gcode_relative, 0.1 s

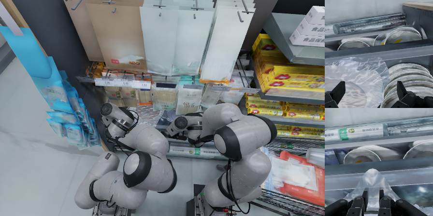R 447 -77 82, 40 -4 -92, 9 100 0, 22. L 439 306 149, 37 -5 -93, 14 99 0, 89. Camera -135 24 1196, 55 2 -83, 8 -100 3

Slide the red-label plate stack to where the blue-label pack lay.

T1 G91 G1 X10.2 Y-0.3 Z-7.8 A0.1 B1.7 C0.0 S0.4
T2 G91 G1 X0.0 Y0.0 Z0.0 A0.0 B0.0 C0.0 S89.2
